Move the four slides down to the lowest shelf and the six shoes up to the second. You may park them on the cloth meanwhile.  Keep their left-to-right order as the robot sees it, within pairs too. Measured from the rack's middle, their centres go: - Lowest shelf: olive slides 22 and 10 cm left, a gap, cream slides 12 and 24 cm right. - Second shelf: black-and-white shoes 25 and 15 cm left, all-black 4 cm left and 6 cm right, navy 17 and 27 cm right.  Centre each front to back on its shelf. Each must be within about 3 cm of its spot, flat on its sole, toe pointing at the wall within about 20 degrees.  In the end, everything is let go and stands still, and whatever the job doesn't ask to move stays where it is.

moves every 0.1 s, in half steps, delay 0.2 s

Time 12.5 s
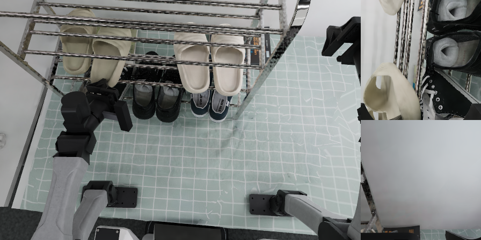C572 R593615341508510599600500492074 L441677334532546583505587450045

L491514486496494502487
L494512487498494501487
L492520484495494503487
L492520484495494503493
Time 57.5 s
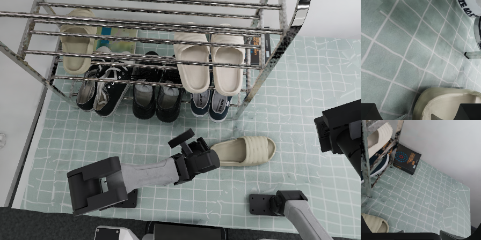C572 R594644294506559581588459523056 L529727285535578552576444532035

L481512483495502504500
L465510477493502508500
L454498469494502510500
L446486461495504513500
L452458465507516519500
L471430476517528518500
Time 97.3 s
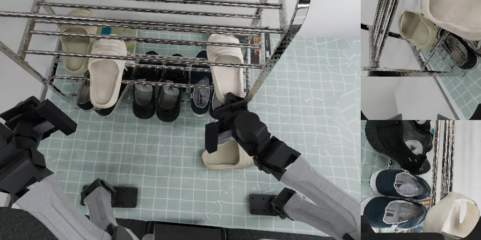C572 R537677322458548577494414550049 L398654306485551585543581460054

R500490513507500501487
R500490513507500501487
R502498510504500498487
R502498510504500498493
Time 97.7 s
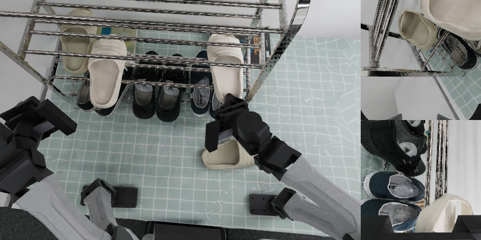C572 R536675323457545578496412548028 L398654306485551585543581460054

R502502510501500497488
R502504510501500497488
R502504510501500497488
R502504510501500497490
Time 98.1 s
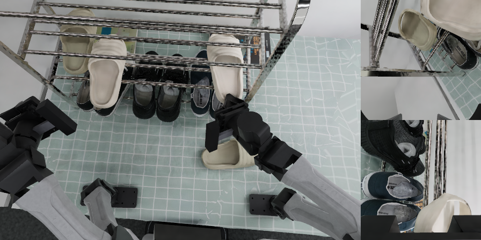C572 R536674323457544579496412547019 L398654306485551585543581460054

R502504510501500497493
R502504510501500497493
R502498504505504496490
R501492497506506495490
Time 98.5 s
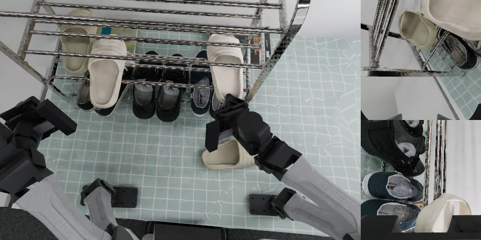C572 R536674323457544579496412547018 L398654306485551585543581460054

R498488487511506495490
R498482481514506496490
R497482479510504498490
R497482484504502500490
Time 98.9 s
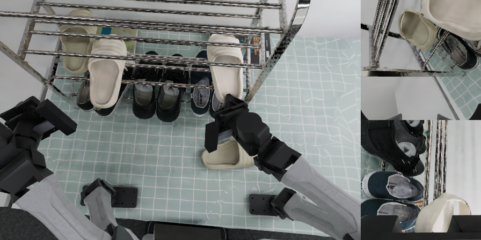C572 R536674322457543579495411546018 L398654306485551585543581460054

R500482491
R505484496503506501490
R505484496503506501490
R505484496503506501490
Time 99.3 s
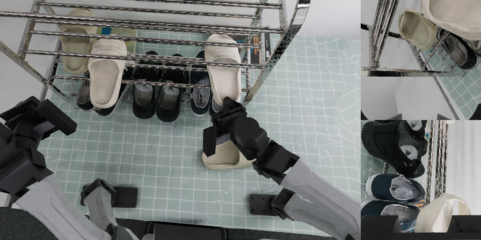C572 R535674320457543579494411545018 L398654306485551585543581460054

R505484496503506501490
R505484496503504501490
R505482496503504501490
R505484497503504501490
R505484497503506501490
R505484496503506501490
R505484497503506501490
R505482497503504501490
R505484497
R505484497503504501490
R505484496504504503490
R505484496503504501490
R505484497503504501490
R505484497503504501490
R505484497
R505484497503504501490
R505484497503504501490
R505484497
R504484498
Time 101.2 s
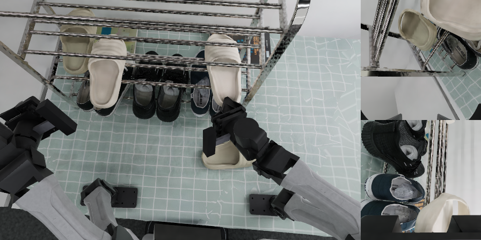C572 R535674320457543580493411544018 L398654306485551585543581460054

R502486499
R501486502
R501486502
R501486502
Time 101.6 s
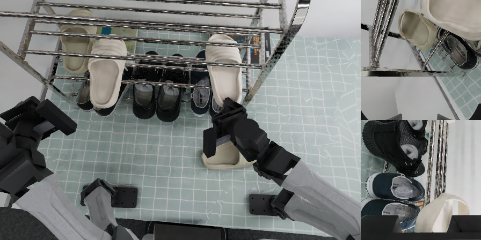C572 R535674320458543580493411544018 L398654306485551585543581460054

R497484499501508502490
R493484494500514500490
R471480489500516500490
R448478489501518502490
R413482494503516501490
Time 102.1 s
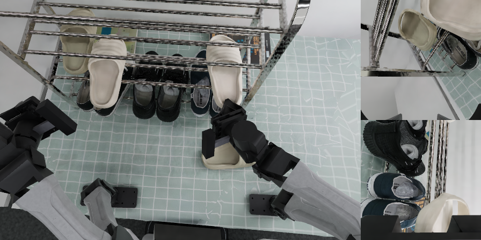C572 R534673318460544580493411545018 L398654306485551585543581460054

R394482499504518503490
R376486505505518502490
R369488509505520502490
R366490510505518502490
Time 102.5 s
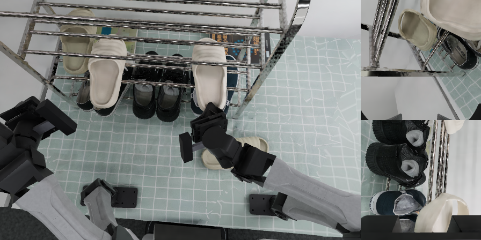C572 R519672315463546581493412546018 L398654306485551585543581460054

R364492511505518502490
R375496511504516500490
R383500509503516501490
R404506508503514501490
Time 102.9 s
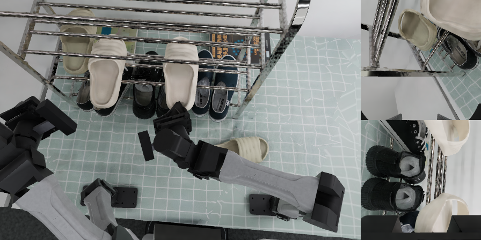C572 R494671315467545583494411546018 L398654306485551585543581460054

R419514507502512499490
R436520506504510498490
R443524507504508498490
R454526506504506500490
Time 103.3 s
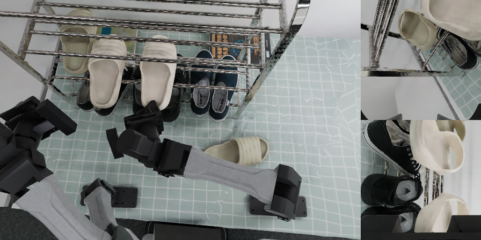C572 R477670316469543585498411545017 L398654306485551585543581460054

R463526506504506503490
R477526508
R487524510503504501490
R489518510
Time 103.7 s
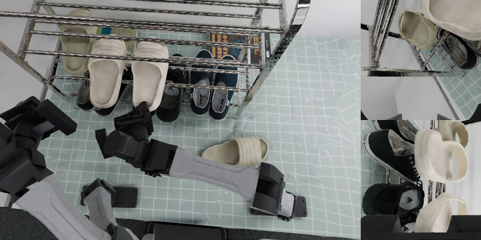C572 R471673316470543585499411545017 L398654306485551585543581460054

R489518510
R489518510
R489520510
R489518510
R489518510
R491518509
R490518507
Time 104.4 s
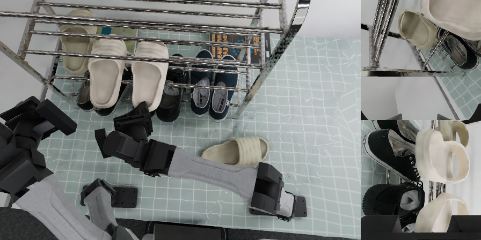C572 R471673316471543586499410545017 L398654306485551585543581460054

R490518507
R490518507
R490518507
R490518507
R490518507
R492516506
R493514503
R495512503
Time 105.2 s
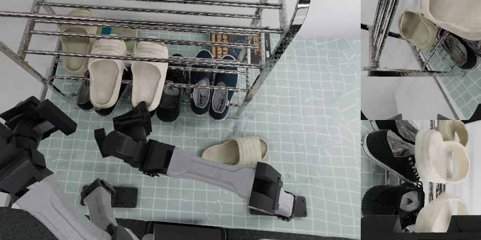C572 R470674317471542586500410543017 L398654306485551585543581460054

R494512501
R496512500
R496510500
R496512502
R496512502
R496512500
R496510500
R496512500
R496512500
R498500496498498496514
R500490491498498496513
R501490493498498496540
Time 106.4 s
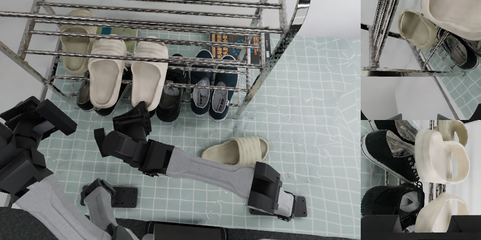C572 R470674317471541587501410543018 L398654306485551585543581460054

R502492495498498496527
R501496493498498496517
R501498493
R501498493
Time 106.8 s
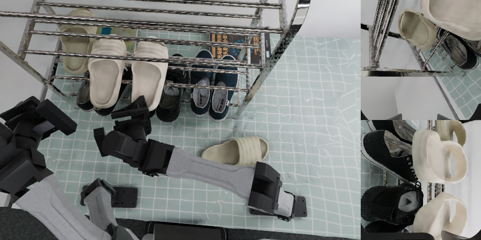C572 R470673317472541587501410543061 L398654306485551585543581460054

R499498494
R499498494496498495500
R503490488
R507486481497500499500
R511486468
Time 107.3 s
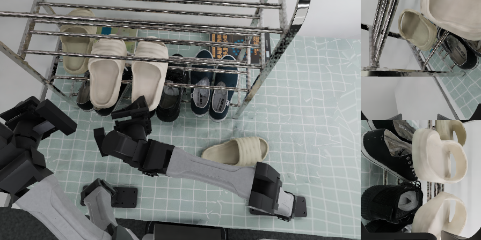C572 R470673317472541587501410543060 L398654306485551585543581460054

R514480456
R518470445
R522460439
R546468443494502496500
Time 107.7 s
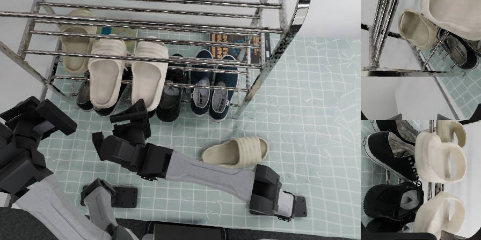C572 R470673313472541587499410543060 L398654306485551585543581460054

R568474448490504494500
R617496471475506494500
R654522489463506493500
R678544493455508495500
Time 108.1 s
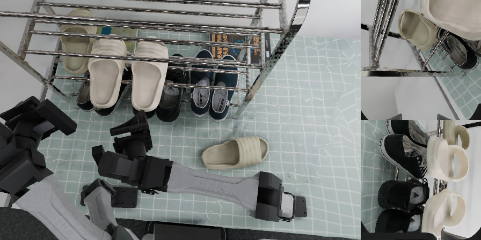C572 R473672305473545585496411545060 L398654306485551585543581460054

R688552500453512500500
R686556496454516506500
R680560488456516510500
R662556488463518515500
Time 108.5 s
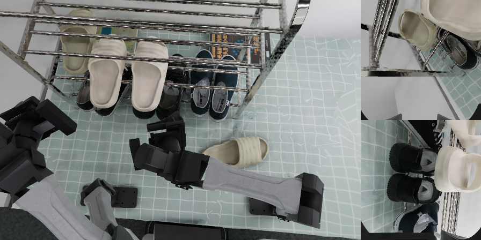C572 R501677305482559579496420559060 L398654306485551585543581460054

R647552488469520519500
R606534490481514516500
R569520492489508510500
R529510491493500508500
